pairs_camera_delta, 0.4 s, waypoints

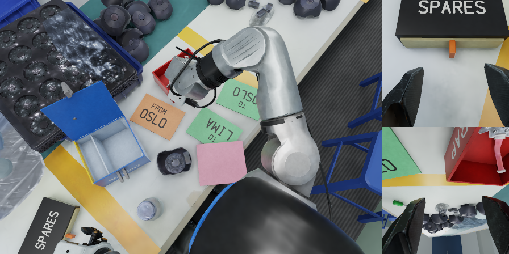R 29 -154 669, 29 -22 93, -81 -58 11, 54. L -268 281 583, -73 -1 68, 27 -92 29, 56. Camera 690, 0 -31 -95

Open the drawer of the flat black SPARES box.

R: position x=+0 y=+0 z=+0 grip=+1 | L: position x=-34 y=+1 z=+32 rotation rx=-0.5 ry=-0.3 rz=+0.0 grip=-26
